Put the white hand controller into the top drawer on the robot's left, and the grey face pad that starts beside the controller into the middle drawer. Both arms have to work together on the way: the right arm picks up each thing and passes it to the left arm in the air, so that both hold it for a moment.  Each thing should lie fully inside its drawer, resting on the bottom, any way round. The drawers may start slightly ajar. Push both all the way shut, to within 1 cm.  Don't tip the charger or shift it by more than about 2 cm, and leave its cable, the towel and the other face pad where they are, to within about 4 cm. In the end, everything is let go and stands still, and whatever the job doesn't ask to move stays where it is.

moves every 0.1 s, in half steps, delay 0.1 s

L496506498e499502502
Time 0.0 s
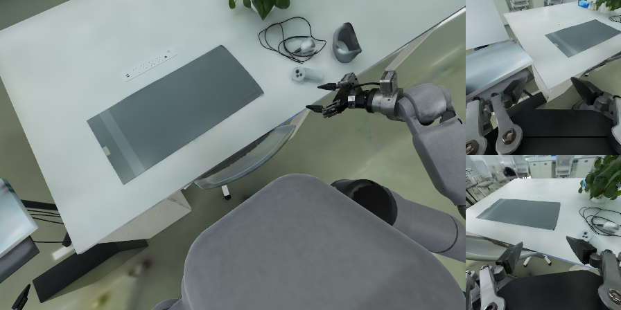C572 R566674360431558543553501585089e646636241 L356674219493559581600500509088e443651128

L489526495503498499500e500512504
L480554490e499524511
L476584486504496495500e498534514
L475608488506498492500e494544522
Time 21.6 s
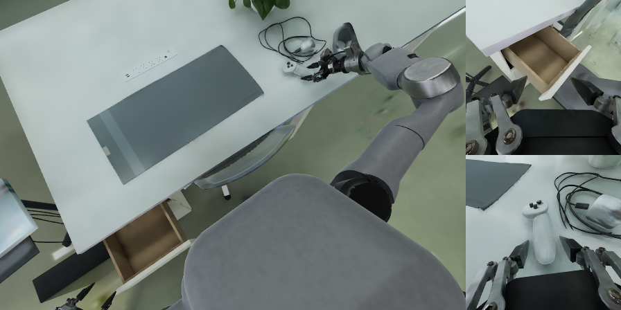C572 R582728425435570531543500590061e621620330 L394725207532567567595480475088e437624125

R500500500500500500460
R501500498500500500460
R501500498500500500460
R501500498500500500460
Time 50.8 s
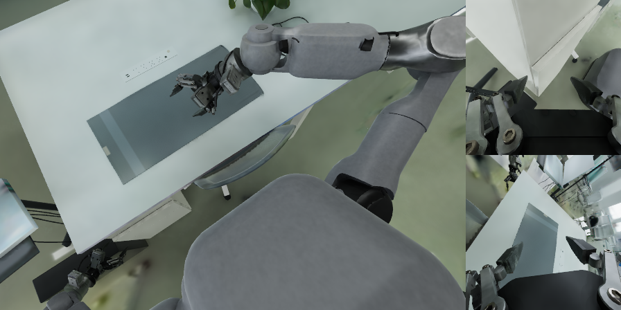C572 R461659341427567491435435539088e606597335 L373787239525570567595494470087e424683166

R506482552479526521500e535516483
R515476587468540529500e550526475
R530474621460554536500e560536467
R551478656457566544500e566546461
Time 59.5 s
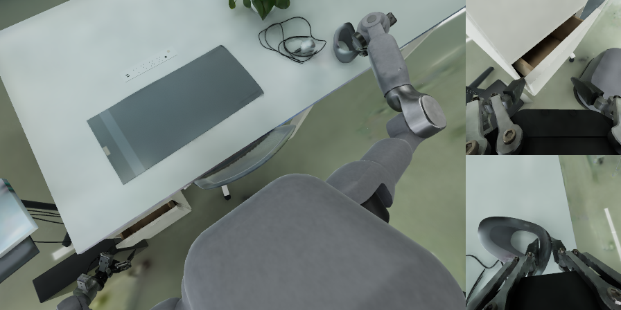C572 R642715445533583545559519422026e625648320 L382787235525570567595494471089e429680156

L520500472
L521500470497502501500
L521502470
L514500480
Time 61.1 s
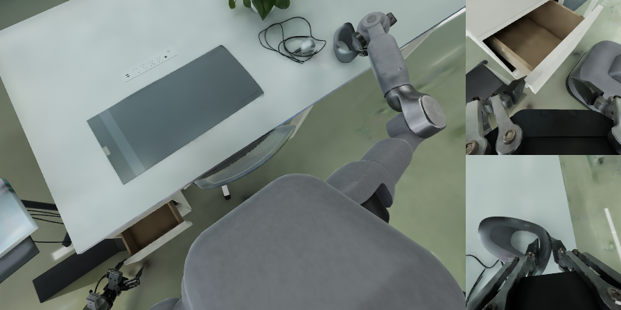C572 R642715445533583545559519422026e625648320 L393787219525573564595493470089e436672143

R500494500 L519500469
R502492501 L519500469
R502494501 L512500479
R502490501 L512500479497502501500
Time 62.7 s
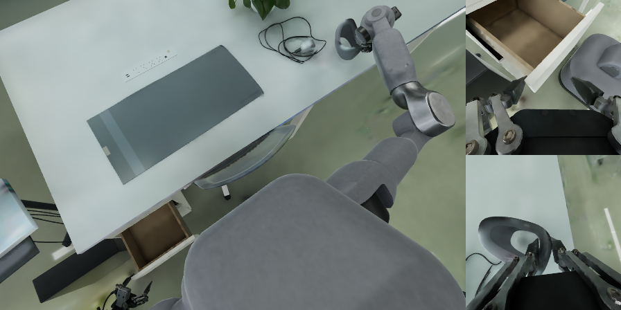C572 R642709444533583545559519422026e627643320 L404787203526575561595492470089e442664135

R503482495 L517500468
R504488497 L511500481
R503486495 L506498478497502501500
R500484491 L504496473
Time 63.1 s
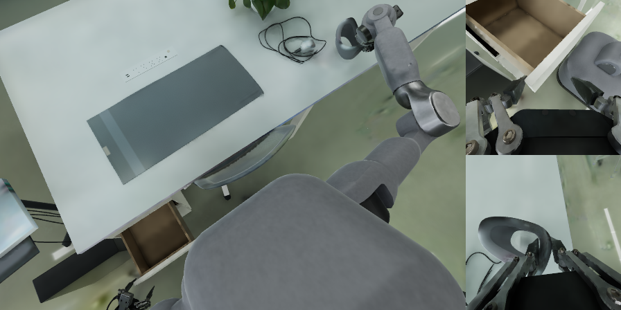C572 R641707443533583545559519422026e628641319 L407787199526575560595492470089e443662133

R503480490 L506496465
R503482490 L492490471496500500500
R503482490 L480486477
R502482492 L470480483e496496498
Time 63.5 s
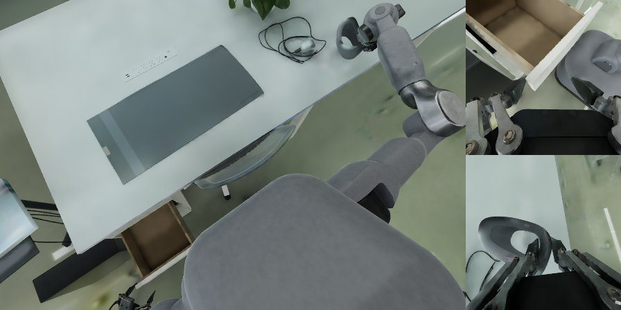C572 R641704441532583545559519422026e630638317 L408785194527576559595491469088e444660131

R503486495 L475484488e502502501
R503488495 L477482493500498500500
R501490494 L484476497
R502488496 L479470499500498500500
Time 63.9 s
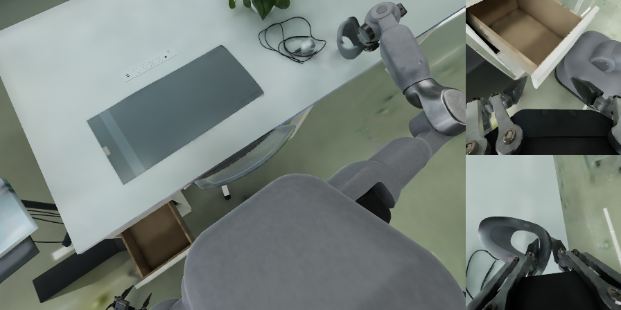C572 R641703439533583545559519422026e631635316 L405782193528576559595490469088e444658131

R501488498 L479468501
R499486497 L482470500502498501500
R499486497 L484470501
R501488498 L486470502500498500500
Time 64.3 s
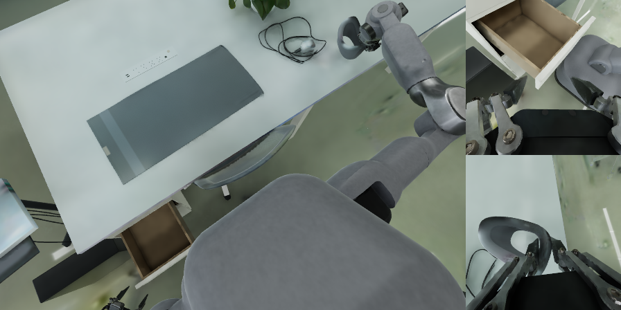C572 R640701438533583544559519421026e632632316 L404776193528575560595489470088e443655130

R501490498 L485468504
R501490498 L487468505501500498500
R503490499 L488468506
R503490499 L487470505e503488495
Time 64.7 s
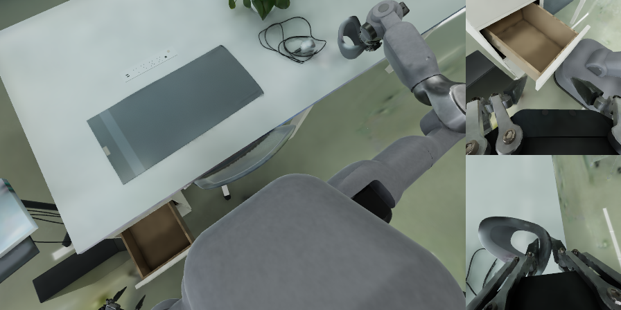C572 R640700437533583544559519421026e633628315 L403770194529574561595488470088e443652128

R501490498 L488468506502498501500e505488494
R501488498 L488468506
R503488499 L491470505501498498500
R504490497e504544491 L490470506
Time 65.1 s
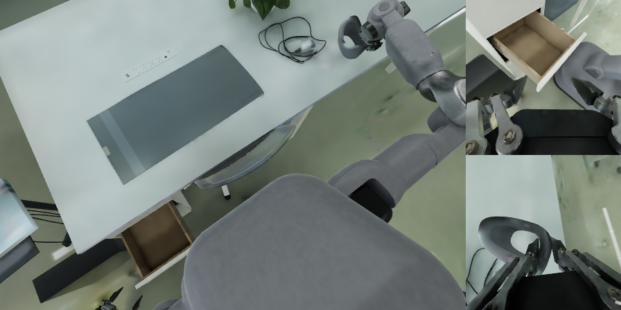C572 R640699437532584544559519421026e634624315 L402765195529573562595487471088e444649127

R504492495e506564487 L487470505
R489502495501502507490 L488468506500498500500
R495492497 L488468506501498498500
R499490497e503514495 L488468507
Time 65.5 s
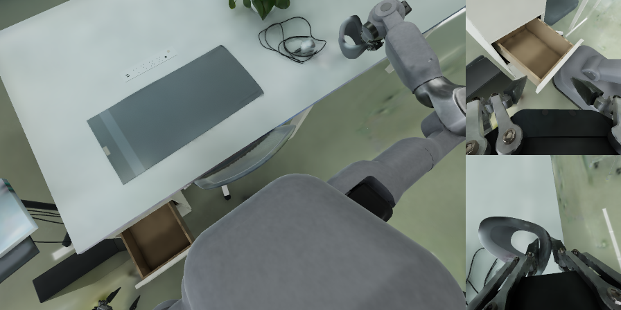C572 R640697436533583544559519421026e634630314 L402759196530573562595485472088e444646126

R499492497 L488468507
R499494497 L490468506503500499500
R499492497 L490470506
R499494497 L487472505
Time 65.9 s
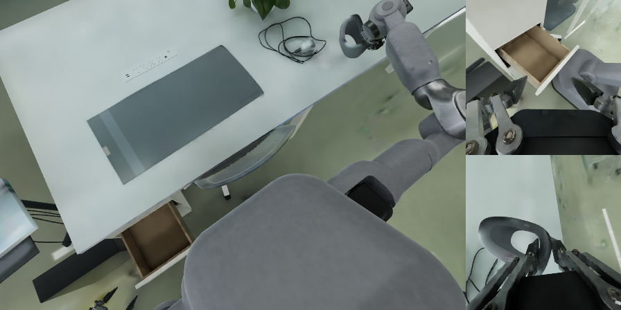C572 R640696435533583545559519421026e634632313 L401753197531571563595484472088e445644125

R499494497 L488468507500498500500
R500492496 L489468508
R500494496 L490468506501498498500
R499494497 L490468506e492476498
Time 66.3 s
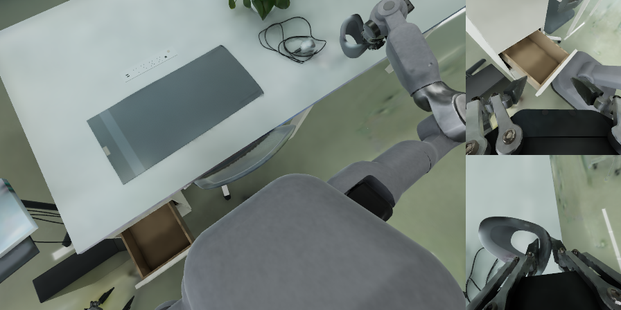C572 R640695434533583544559519421026e635634312 L401747199531571564595483472088e445641124

R499494497 L488470506e490472497
R499492497 L490470506502500501500
R500492496 L490470506503498499500
R500492496e505494494 L490470506
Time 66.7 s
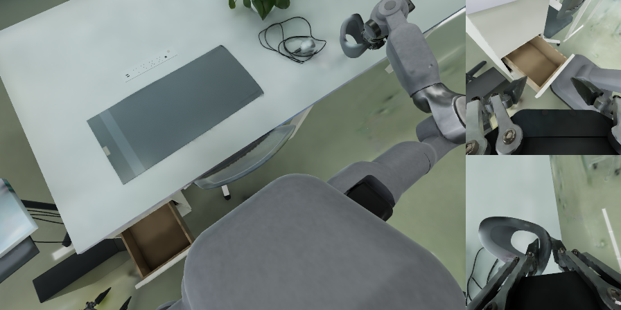C572 R639694434533583544559519421026e635635312 L400741200532569565595482473088e445637124

R500494496e505492494 L490470506e494476499
R501490498 L490468506501498498500e489472499
R499490497 L491472505
R499490497 L491474505
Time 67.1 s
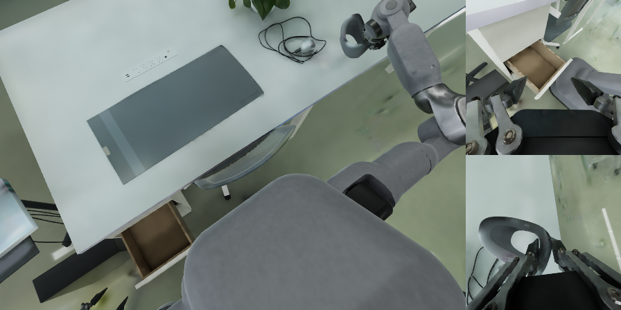C572 R639693433533583544559519421026e635635311 L400735201532568566595481474088e445634123

R500494496 L492474507
R502494496 L490478506503498499500
R501496498 L490480506e488476503
R501496498e504490495 L490486502e485472504
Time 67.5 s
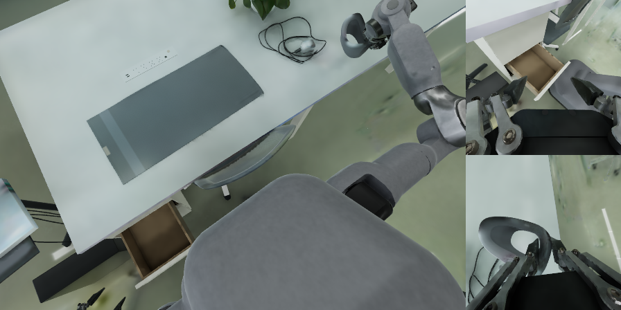C572 R639692432533583545559519421026e635636311 L399731202533567566594480474088e445632123

R501490494e505496494 L492480503
R499482493 L492474507
R497482492 L491472509501500498500
R499488493 L493484505
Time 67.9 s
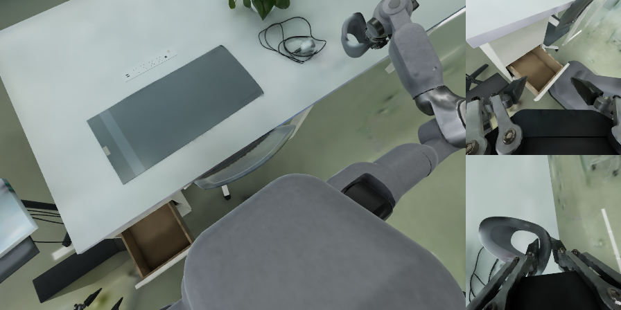C572 R639690431533583544559518421026e636636310 L399727202533567566594479474088e444628123

R500490496 L490496502e487480505
R500490496 L491498500e487476505
R500490496 L492500498
R501490494e506492492 L493500501
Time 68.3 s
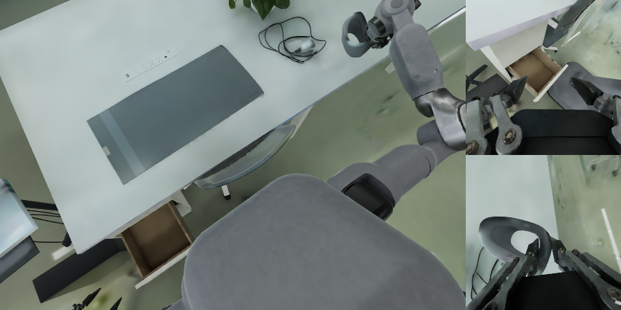C572 R638688429533583544559519421026e636637309 L399726203534567566594478474088e443626123

R500494496e505488494 L492500503
R501492498 L495500502
R498490499 L495500502e489480504
R498492499 L497498501e492480503
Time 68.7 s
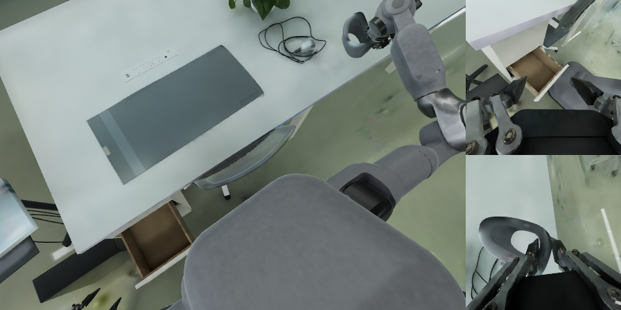C572 R638687428533583544559519421026e637636308 L398726203533567567594479474088e442626123

R500496500
hold
hold
hold
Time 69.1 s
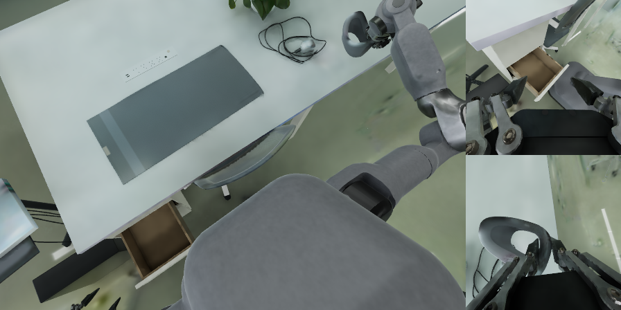C572 R638687428533583545559519422026e637636308 L398725203533567566594479474088e441624124

hold
hold
hold
hold
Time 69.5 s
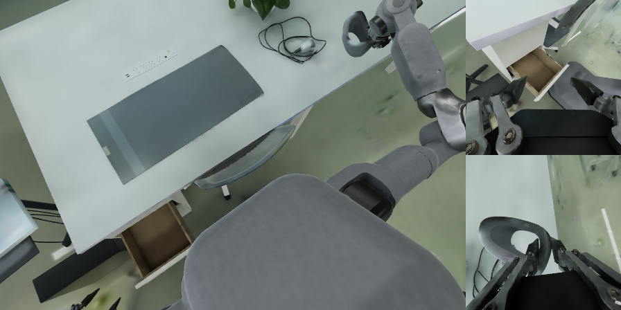C572 R638686428533583545559519422026e637636308 L398725203533567566594479474088e441624124

R490490506504496497490e500498500
R457462524509486491490e499482506
R400430547515470483490e495458520
R334402562521454475490e488432534
R271400556524440469490e477416542
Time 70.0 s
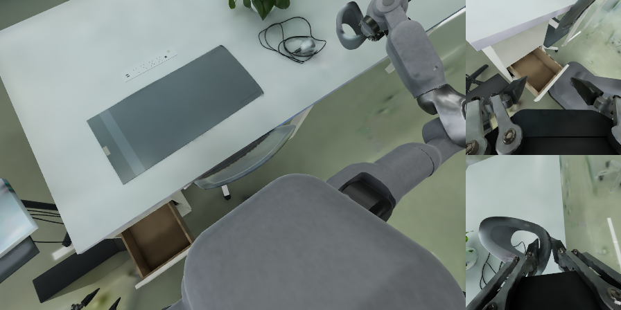C572 R626677434533577555570519431026e636631311 L398725203533567566594479474088e441624124

R213420528523426467490e467408551
R164456487517414468490e452410559
R286488474509446482490e467444537
R277518437504444482490e457448539
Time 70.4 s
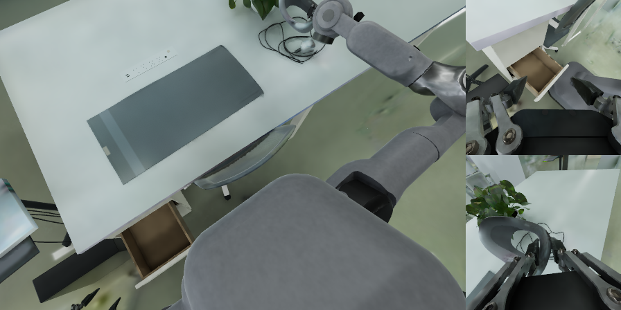C572 R573663439514562577596510475026e629614320 L398725203533567566594479474088e441624124

R215546387503424479490e436438554
R273540399501438485490e449454542
R306562368495442487490e446464538
R283584315493430488490e431462547
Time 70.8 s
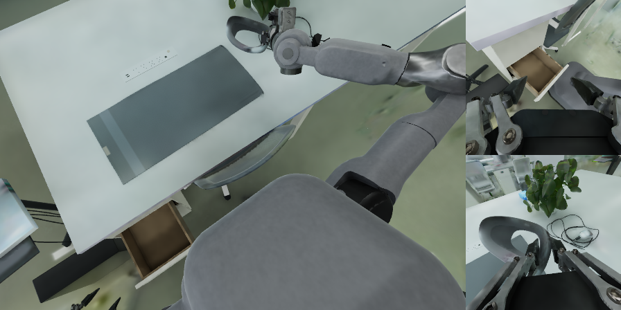C572 R529669422488560579599499515026e620605328 L398725203533567566594479474088e441624124

R334568347492446489490e445470536
R378568343489452490490e448480530
R380570322487448494490e442480532
R388576304486448493490e440482531
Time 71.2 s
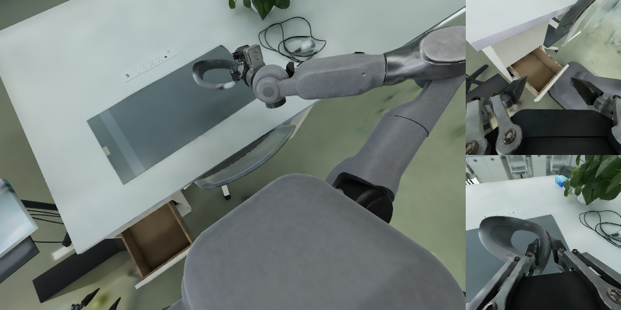C572 R497682390464565567586495551026e610600335 L398725203533567566594479474088e441624124

R443550375489468495490e462492519
R477522442495486497490e485498508
R495504487
hold
